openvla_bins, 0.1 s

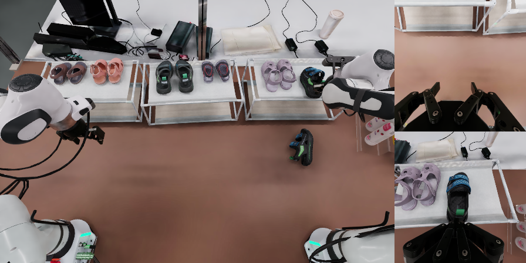R 549 -182 969, 1 5 100, 100 1 -1, 0. L -419 42 834, 1 46 89, 100 -1 0, 83. Camera 1012, 0 -46 -89

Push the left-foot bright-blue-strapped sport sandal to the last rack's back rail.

128 128 128 128 128 128 1 128 128 128 128 128 128 250
